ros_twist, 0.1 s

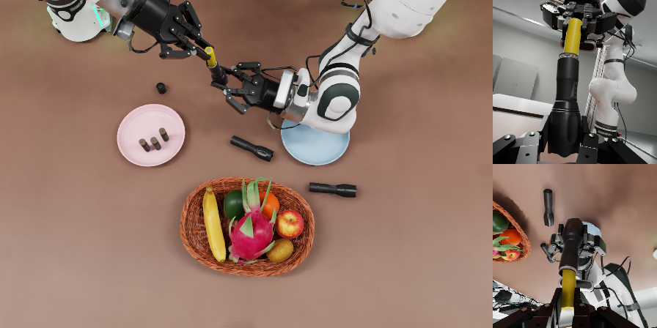R 360 -67 362, 15 69 -70, -95 30 10, 18. L 349 -48 242, -22 -93 30, -94 29 19, 38. Camera 856 33 1050, -33 -2 -94, 0 100 -2

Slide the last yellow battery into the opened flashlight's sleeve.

right_twist: {linear: {x: 0.000, y: 0.000, z: 0.000}, angular: {x: -0.03, y: -0.01, z: 0.00}}
right_gripper: {position: 0.000}
left_twist: {linear: {x: 0.000, y: 0.000, z: 0.000}, angular: {x: 0.00, y: 0.00, z: 0.00}}
left_gripper: {position: 0.000}
